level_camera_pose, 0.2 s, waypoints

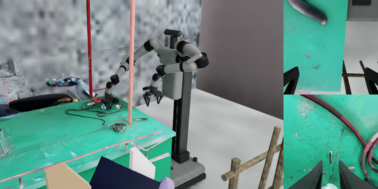R -264 793 1839, 0 100 0, -69 0 -72, 21. L 81 676 1657, -2 100 -1, 83 3 56, 89. Camera 817, 0 34 94, 100 0 0
R434698710500600500431500428021 L520669664498600499583503556089

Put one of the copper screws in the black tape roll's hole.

R434700709500600499431499427022 L521669664
